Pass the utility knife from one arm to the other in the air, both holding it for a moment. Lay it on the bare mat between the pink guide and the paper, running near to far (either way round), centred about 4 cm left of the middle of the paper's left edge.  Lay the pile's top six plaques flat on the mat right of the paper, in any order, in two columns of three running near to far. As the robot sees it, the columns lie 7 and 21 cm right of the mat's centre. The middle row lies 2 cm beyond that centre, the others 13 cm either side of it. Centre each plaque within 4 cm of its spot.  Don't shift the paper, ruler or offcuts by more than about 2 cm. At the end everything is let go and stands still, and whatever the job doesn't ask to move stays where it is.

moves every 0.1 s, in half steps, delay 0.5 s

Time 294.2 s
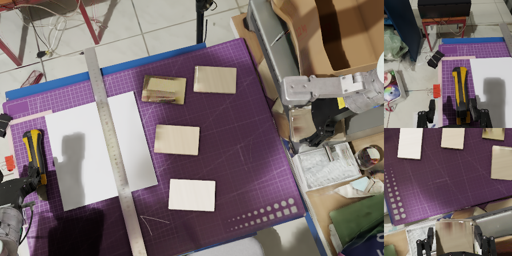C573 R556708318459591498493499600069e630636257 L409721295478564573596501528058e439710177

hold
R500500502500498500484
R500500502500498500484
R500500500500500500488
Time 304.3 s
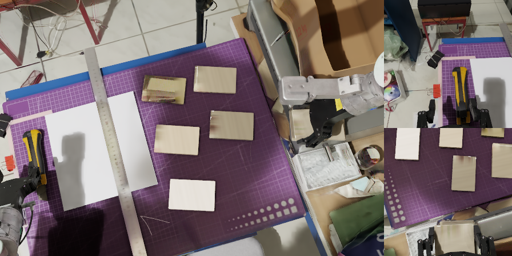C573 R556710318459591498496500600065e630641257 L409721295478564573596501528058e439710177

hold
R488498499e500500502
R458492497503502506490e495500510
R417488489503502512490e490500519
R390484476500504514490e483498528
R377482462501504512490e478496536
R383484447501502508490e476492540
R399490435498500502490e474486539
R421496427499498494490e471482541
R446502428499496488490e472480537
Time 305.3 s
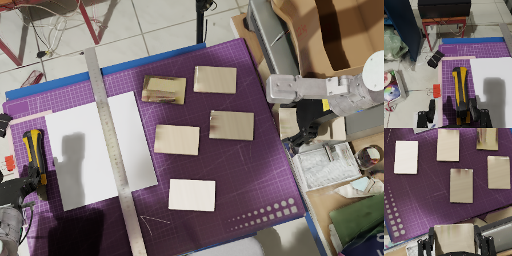C573 R545708317454589501500499600065e629641259 L409721295478564573596501528058e439710177

R467508432500494486490e475482529
R484508448501496488490e481484522
R492506465501496492490e489490513
R496502485e493496507
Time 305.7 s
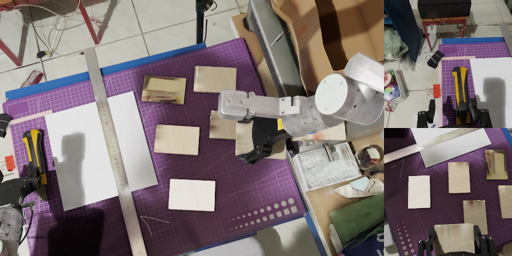C573 R524705307451587503505500600065e625639266 L409721295478564573596501528058e439710177

R498502496
hold
hold
hold
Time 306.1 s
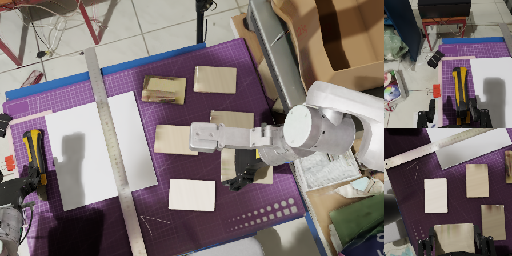C573 R519707296458591502503500600065e621636271 L409721295478564573596501528058e439710177

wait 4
R501536508500502500490e498512504
R512622519500506502490e495540506
R534694506496508500490e496562502
R545680479490506495490e496556500
R527594473490504495490e498530500
R507524487
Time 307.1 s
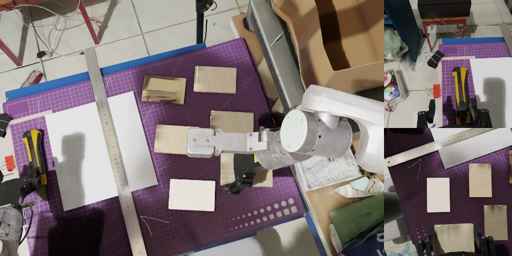C573 R518708295459591502503499600065e620637272 L409721295478564573596501528058e439710177

R498502498
hold
hold
hold
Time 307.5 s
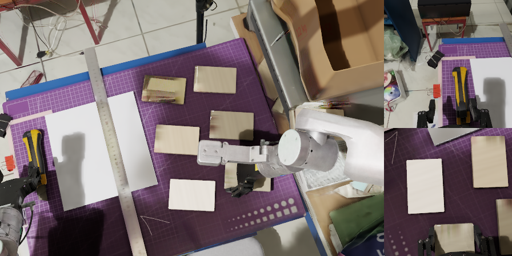C573 R523736297459591503506499600065e619644272 L409721295478564573596501528058e439710177

hold
R500500500500500500514
R500500500500500500505
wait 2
R500488500
R500476500
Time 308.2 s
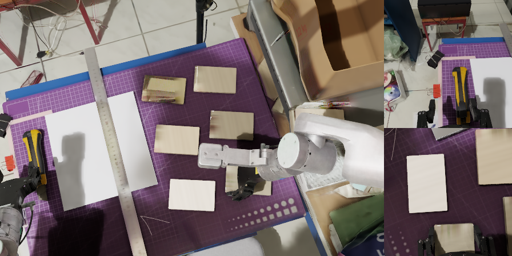C573 R523738296460591503507500600065e619645272 L409721295478564573596501528058e439710177

R500478502
R500488502
R502496500
hold
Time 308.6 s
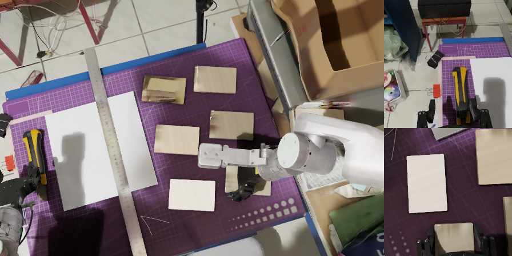C573 R523738296460591503507500600069e619645272 L409721295478564573596501528058e439710177

hold
hold
hold
R499482510e500494500
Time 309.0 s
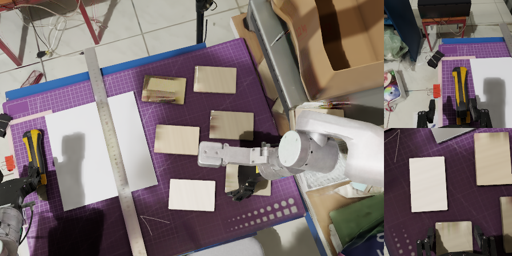C573 R523735296460591502507500600069e620644272 L409721295478564573596501528058e439710177

R499440530e502478500
R497388550504500498500e504462498
R498354558e504452496
R495354544504500502500e507454493
R497396528e505468492
R498452516e502486496
R499488506
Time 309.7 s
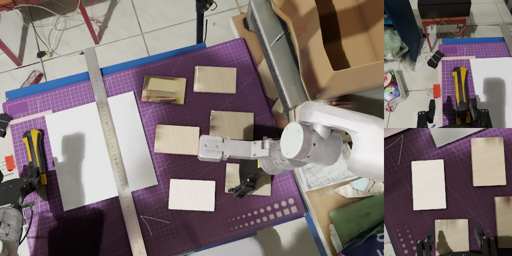C573 R524727298460592501506502600069e620642272 L409721295478564573596501528058e439710177

hold
hold
hold
hold
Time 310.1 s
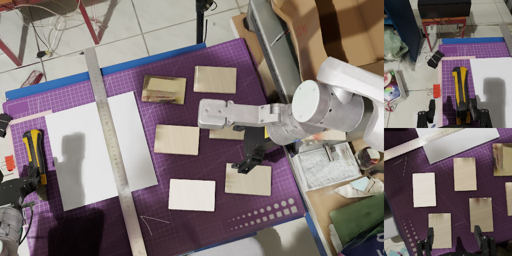C573 R523704305460592502506500600069e621635271 L409721295478564573596501528058e439710177

hold
hold
hold
hold
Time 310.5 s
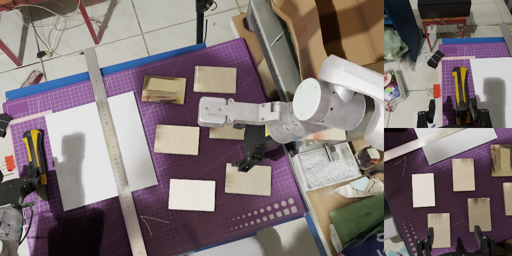C573 R523704305460592503506500600069e621634271 L409721295478564573596501528058e439710177

hold
hold
hold
hold
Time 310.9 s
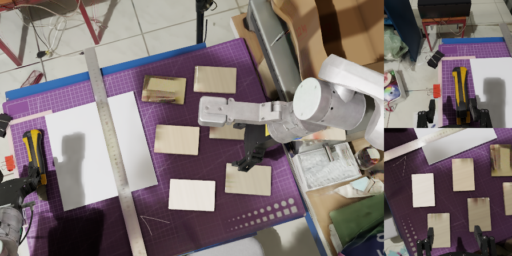C573 R523704305460592503506500600069e621634271 L409721295478564573596501528058e439710177

hold
hold
hold
hold
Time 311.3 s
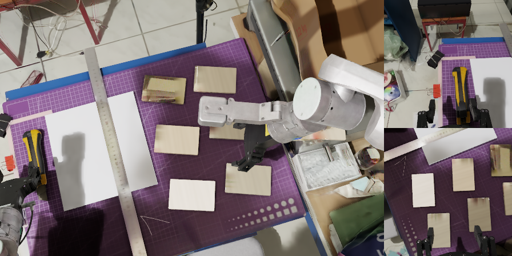C573 R523704305460592503506500600069e621634271 L409721295478564573596501528058e439710177

done
